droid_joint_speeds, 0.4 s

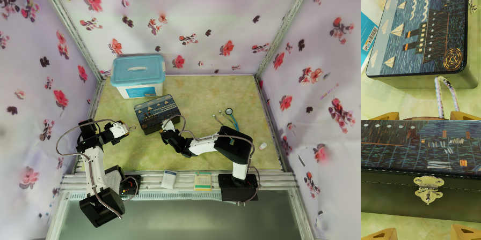R joints 65 106 49 26 31 16, 273 78 80, 77 45 -46, 52 -86 3, 31. L joints 26 46 36 -43 51 80, 235 272 178, 67 -53 -52, -74 -47 -48, 29. Camera -165 -3 950, 50 -1 -87, -1 -100 0

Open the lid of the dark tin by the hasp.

[0.05, 0.12, 0.10, -0.03, 0.11, 0.11, 0.68, 0.17, 0.06, 0.04, -0.10, 0.09, 0.08, 0.79]
